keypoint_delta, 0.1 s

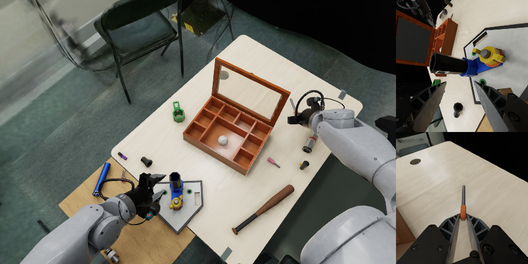R 363 850 527, -8 77 64, 99 1 12, 10. L -114 836 267, 53 58 62, -11 77 -63, 54. Camera 902, 0 88 47, 100 0 0

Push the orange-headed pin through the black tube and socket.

R502489499510501500490500498 L500500500499503497500496503
